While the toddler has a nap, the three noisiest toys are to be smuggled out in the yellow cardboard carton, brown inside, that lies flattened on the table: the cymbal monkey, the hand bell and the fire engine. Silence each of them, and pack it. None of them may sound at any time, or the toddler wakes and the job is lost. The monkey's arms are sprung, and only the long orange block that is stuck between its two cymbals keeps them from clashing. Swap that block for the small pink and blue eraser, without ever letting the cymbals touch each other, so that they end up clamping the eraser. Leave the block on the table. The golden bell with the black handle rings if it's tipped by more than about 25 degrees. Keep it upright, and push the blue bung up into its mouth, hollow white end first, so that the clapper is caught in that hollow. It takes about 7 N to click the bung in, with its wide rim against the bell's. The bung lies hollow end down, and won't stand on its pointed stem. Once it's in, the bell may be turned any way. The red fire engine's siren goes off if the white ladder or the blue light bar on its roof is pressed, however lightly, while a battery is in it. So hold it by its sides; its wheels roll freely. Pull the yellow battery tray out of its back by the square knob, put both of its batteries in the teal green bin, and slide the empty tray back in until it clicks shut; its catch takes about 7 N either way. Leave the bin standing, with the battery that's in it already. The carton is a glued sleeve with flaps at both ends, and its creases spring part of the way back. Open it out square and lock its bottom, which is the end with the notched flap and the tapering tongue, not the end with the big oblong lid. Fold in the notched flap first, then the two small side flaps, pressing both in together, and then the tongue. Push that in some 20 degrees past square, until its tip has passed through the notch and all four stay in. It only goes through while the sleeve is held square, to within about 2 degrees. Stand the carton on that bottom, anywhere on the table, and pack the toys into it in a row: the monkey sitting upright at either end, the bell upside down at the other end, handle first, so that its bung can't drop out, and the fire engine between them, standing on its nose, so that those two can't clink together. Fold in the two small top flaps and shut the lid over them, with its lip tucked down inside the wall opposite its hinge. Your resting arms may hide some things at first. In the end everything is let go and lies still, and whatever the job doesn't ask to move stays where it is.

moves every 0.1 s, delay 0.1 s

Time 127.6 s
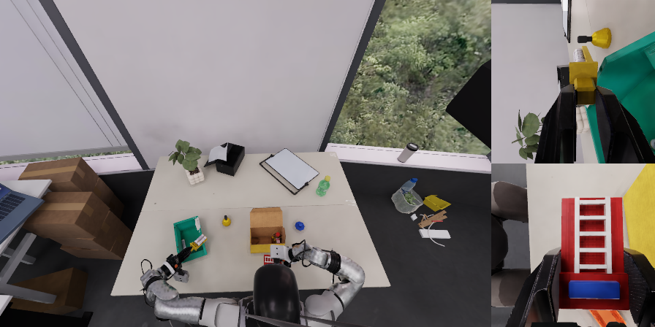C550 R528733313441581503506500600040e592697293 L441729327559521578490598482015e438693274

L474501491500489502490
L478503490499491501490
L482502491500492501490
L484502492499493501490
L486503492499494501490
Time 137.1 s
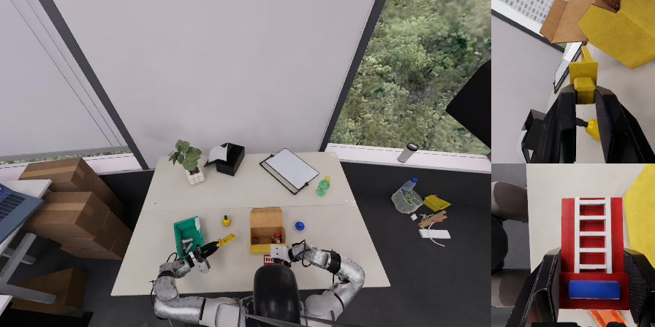C550 R528733313441581503506500600040e592697293 L473722328582510556522585452015e438692275

L523507485513519504490
L521507485513518504490
L521507485513518504490
L521507486514518504490
L522507487514518503490
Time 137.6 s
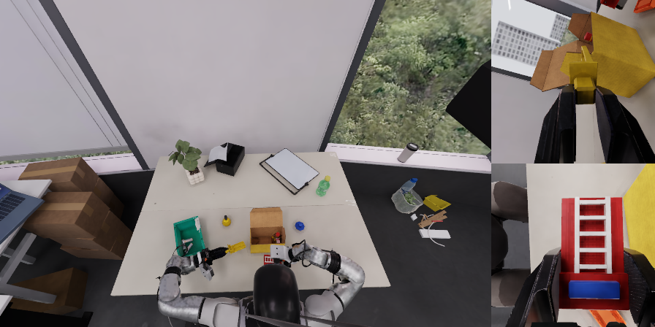C550 R528733313441581503506500600040e592697293 L482724322594504534508594467015e439698277

L523507488514518503490
L522507489513517503490
L519507490512515502490
L515506491510512502490
L510504494507507502490
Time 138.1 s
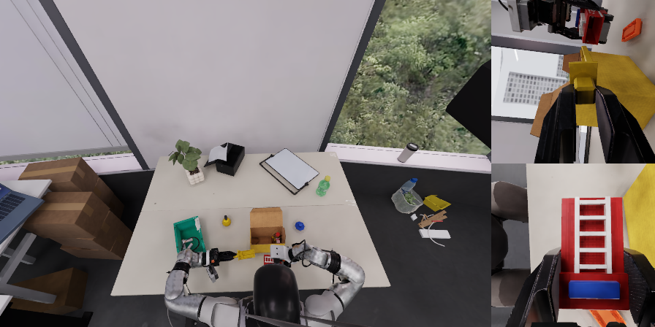C550 R528733313441581503506500600040e592697293 L491726318599501511500599485015e441705281

L509503496505506501490
L509502496505506500490
L510503496506507500490
L510503495506507501490
L510503495506507500490e502499507
